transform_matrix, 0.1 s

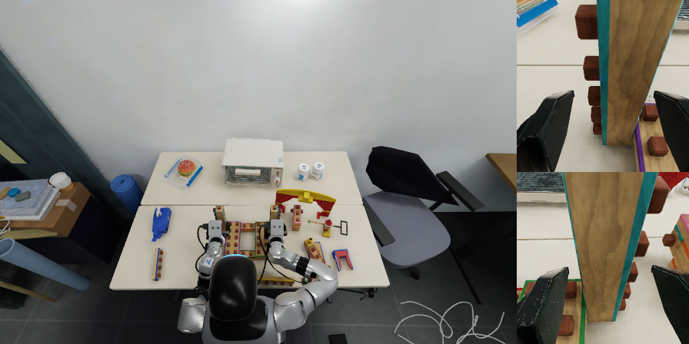R 361 -130 99, 94 -2 -34, -2 -100 0, 59. L 365 105 99, 94 -2 -34, -2 -100 0, 59. Camera -111 -44 1030, 63 -2 -78, -2 -100 1
right matrix: 0.343 -0.024 0.939 0.361 -0.009 -1.000 -0.023 -0.130 0.939 -0.001 -0.343 0.099; gripper: 0.059
left matrix: 0.339 -0.019 0.941 0.365 -0.004 -1.000 -0.018 0.105 0.941 0.002 -0.339 0.099; gripper: 0.059

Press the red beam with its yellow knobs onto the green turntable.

right matrix: 0.377 0.063 0.924 0.344 0.054 -0.997 0.046 -0.134 0.925 0.033 -0.379 0.111; gripper: 0.060
left matrix: 0.313 -0.131 0.941 0.351 -0.013 -0.991 -0.134 0.110 0.950 0.030 -0.312 0.111; gripper: 0.060
